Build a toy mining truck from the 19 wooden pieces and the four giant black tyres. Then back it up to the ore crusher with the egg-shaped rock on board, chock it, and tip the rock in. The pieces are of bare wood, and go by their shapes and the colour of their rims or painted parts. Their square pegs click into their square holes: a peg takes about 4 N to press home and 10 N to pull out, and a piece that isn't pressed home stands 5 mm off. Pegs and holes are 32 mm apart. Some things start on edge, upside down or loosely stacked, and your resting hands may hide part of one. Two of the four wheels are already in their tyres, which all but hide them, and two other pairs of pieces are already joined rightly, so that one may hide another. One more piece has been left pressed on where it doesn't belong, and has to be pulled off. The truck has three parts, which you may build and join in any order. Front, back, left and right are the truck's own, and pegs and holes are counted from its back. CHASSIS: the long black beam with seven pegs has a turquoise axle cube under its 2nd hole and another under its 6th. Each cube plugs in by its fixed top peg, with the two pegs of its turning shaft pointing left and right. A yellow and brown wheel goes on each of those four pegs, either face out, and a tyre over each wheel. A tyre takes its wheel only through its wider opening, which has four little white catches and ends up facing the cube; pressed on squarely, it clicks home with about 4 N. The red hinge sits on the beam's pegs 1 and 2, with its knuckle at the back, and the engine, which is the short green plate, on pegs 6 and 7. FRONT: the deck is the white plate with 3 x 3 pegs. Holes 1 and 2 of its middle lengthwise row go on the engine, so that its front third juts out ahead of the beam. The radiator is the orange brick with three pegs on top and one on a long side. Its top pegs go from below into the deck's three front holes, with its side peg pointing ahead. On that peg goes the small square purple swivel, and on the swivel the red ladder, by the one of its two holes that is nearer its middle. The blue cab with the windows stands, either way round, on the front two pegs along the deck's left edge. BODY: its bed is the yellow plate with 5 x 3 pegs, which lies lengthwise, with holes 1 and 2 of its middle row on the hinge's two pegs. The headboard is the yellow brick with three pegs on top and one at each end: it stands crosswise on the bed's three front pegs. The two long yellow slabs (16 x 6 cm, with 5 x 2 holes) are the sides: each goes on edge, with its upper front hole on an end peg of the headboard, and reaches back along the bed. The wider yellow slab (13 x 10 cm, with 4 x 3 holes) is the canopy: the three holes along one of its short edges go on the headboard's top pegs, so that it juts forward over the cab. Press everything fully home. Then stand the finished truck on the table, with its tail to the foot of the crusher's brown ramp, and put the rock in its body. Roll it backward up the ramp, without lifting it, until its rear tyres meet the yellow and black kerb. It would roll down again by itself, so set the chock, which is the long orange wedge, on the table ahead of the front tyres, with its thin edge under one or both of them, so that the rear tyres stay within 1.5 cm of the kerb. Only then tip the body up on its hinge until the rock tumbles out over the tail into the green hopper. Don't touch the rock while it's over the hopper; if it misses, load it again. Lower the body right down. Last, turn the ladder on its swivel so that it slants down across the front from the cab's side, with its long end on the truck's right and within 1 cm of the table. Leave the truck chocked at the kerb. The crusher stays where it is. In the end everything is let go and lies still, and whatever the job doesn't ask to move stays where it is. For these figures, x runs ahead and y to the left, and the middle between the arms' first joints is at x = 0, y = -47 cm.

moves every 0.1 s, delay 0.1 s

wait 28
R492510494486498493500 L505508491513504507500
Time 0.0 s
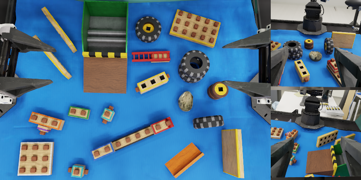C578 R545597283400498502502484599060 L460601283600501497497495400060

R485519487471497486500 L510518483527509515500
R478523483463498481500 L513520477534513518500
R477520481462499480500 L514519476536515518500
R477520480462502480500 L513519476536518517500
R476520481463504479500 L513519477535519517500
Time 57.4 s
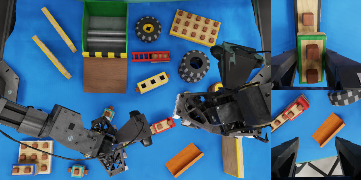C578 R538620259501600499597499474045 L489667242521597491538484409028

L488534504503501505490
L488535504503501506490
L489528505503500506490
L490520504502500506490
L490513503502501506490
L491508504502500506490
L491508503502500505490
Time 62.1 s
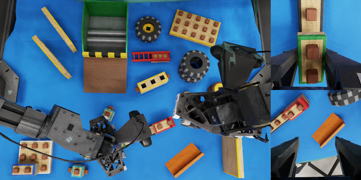C578 R538620259501600499597499474045 L487666243516598493538487408028

L496501502
L497500500
L498499500
hold
L498499501
L498499500
L498500501
L497500500
L498500501
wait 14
L503499499499500498490
L506498497499500497490
L506499497499499497490
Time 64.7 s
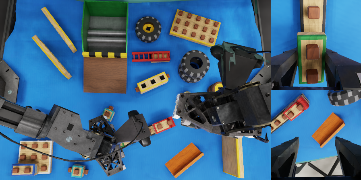C578 R538620259501600499597499474045 L487666243516598493538487408028

L504499498
L503499499
L502500499
L503499498
L502499499
L501499498
L502499498
L502499498
L501500498
hold
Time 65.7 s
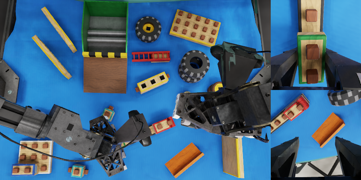C578 R538620259501600499597499474045 L487666243518598493539487409028

L502500499
L502499499
L503499499
hold
L503499499
L502499499
hold
L502499499
L503499498499500498490
L505498497498501498490
L504499498
L502499499
L501499499
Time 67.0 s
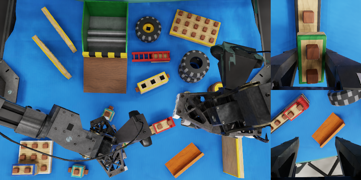C578 R538620259501600499597499474045 L488666242519598492538485409028

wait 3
L500501500
L500503500501500500490
L499505502
L497509503502500502490
L497509502
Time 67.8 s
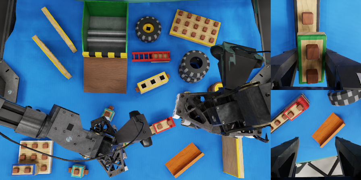C578 R538620259501600499597499474045 L489666242520598492537485409028

L496511502501500503490
L495513501501500504490
L496512501501500503490
L497509501
L497509501
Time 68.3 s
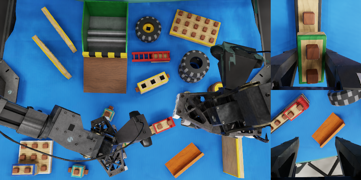C578 R538620259501600499597499474045 L488667242519598492538485408028

L497509501
L496509501
L497509501
L497509501
L497510502501500503490
L496509501
L496509501
L497508501
L497509502
L497509501
L497509502
L497509501
L497508502
L498508502
L497509501
L497509501
L497508502
L498508502
L497508501
L497509502
L497509502
L497504501502499501490
L498499501502499499490
L497500501
L498500502
L498500501
L498500501
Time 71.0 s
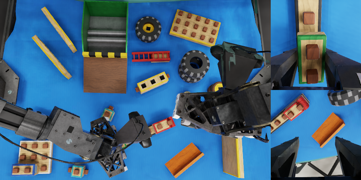C578 R538620259501600499597499474045 L488667242520598494538487408028

L498500501
L497500501
L498500501
L498500502
L497501502
L498500501
L497500501
L497500501
L498501502
L498500501
L498500501500500501521
L498500500500500501521
L498500500500500500514
L498501501
hold
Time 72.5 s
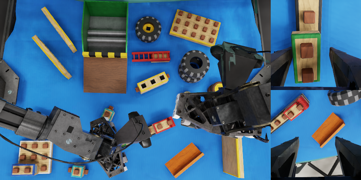C578 R538620259501600499597499474045 L488667242519598494538487409047

hold
hold
L499498501
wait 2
L500498500
L501497499
L500498500
L500498500
L500498500
L501498499
L501497499
L500498499
L500498499
L500498500
L501497500
L500495501501500503500
L498494501502500507500
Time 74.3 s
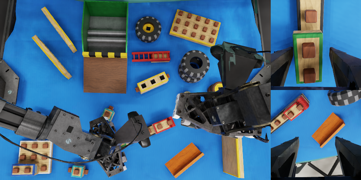C578 R538620259501600499597499474045 L487667243518598495538488408047

L502490500501500508500
L503492501501499509500
L501495502502499510500
L502495504502499509500
L503498504501499506500
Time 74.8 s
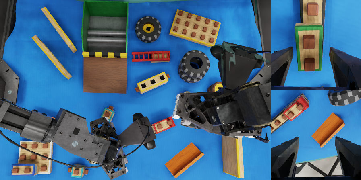C578 R538620259501600499597499474045 L486663243504600498539496408047

L504500503500499503500
L504501501
L504502502
L504503503
L504502501
L505502501
L504502501
L503502501
L505501502
L504503502
L504503502
L504502502
L504502502
L504502501
L504503502
L504502501
L504502501
L504502502
L504502502
L504502501
L504502502
L505502503
L503502501
L504502501
L504503501
L504502502
L505502502
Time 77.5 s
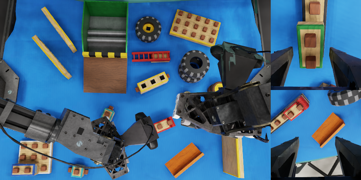C578 R538620259501600499597499474045 L486663243502600498539497408047

L504501502
L503501501
L501502501
L502501501
L502501501
L503501501
L502501500
L503500500
L502501501
L503501500
L503500501
L503500501
L501502501
L503500500
L504503503
L504506503501499501500
L504506503501499501470
L504504502501499501470
L504501502500499500482
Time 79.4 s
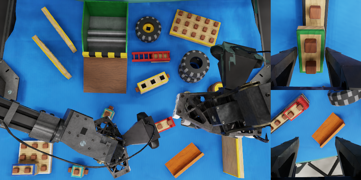C578 R538620259501600499597499474045 L487664243501600498539498408030

L503501501500499500487
L503502502500499500487
L503501502500499500487
L503501502
L503501503
L503501502
L503501502
L502501501
L502501501
L502501501
L503501501
L502500501
L503501501
L502501502
L503501502
L502502502
L503501502
L503502502
L502501501
L502501502
L502501501
L502501501
L501501501
L502500501
hold
L501501501
L501501502
L502501501
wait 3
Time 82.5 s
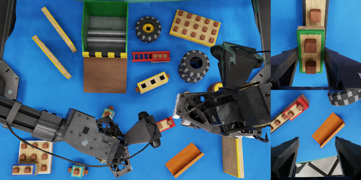C578 R538620259501600499597499474045 L487664244501600498540498408030

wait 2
L499497499
L498493499
L498491496500502499490
L499490493500503498490
L499490493500503498490
L500490495500502498490
L500491495500502497490
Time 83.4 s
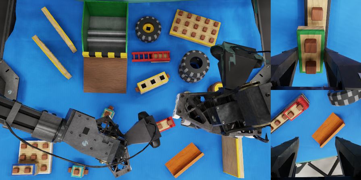C578 R538620259501600499597499474045 L487664244500600499540499408030

L500491494500502498490
L501490494499502497490
L500491495
L501490495499501497490
L499491495
